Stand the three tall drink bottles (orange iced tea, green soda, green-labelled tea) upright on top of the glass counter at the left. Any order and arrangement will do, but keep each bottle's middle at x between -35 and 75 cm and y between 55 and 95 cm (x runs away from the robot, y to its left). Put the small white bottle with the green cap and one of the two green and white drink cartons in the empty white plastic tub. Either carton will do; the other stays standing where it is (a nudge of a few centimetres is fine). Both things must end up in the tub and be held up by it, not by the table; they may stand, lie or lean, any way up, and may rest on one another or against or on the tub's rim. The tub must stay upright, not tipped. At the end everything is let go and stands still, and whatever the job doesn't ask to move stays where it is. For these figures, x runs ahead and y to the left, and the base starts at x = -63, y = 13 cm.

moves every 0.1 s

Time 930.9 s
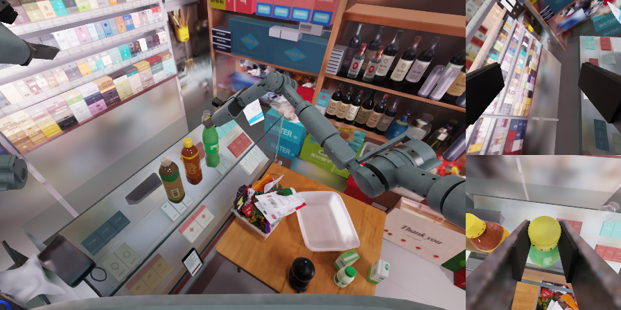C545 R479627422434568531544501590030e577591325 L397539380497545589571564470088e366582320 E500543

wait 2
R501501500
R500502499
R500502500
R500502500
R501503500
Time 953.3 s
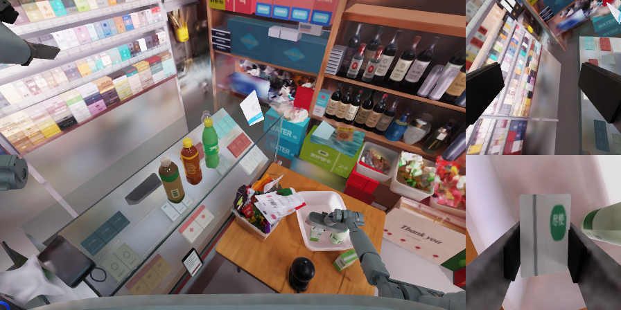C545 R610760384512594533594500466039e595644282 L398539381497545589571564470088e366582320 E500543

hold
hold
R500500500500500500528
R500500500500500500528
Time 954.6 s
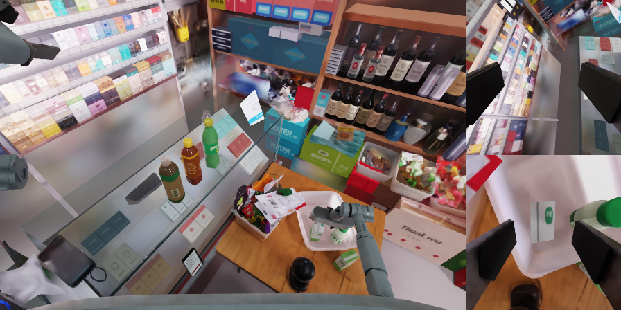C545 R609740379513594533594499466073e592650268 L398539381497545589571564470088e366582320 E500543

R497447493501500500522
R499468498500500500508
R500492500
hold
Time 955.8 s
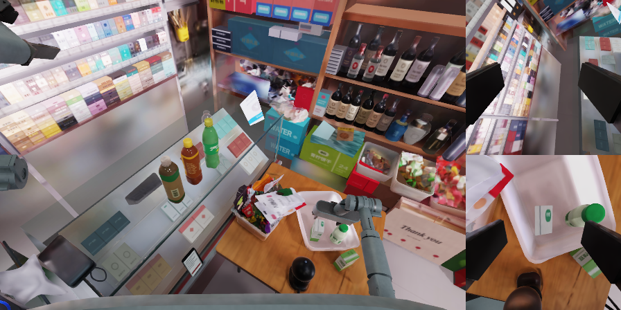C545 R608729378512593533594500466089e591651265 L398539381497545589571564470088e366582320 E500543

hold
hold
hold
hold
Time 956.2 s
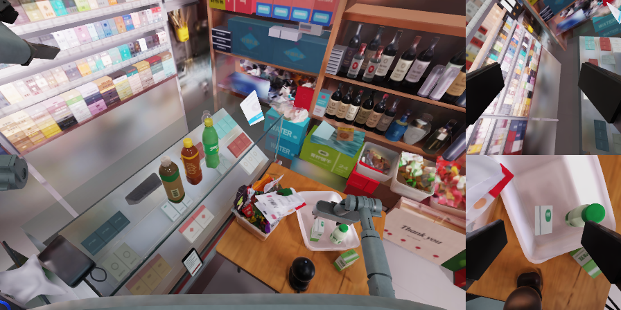C545 R608729378512593533594500466089e591651265 L398539381497545589571564470088e366582320 E500543

done
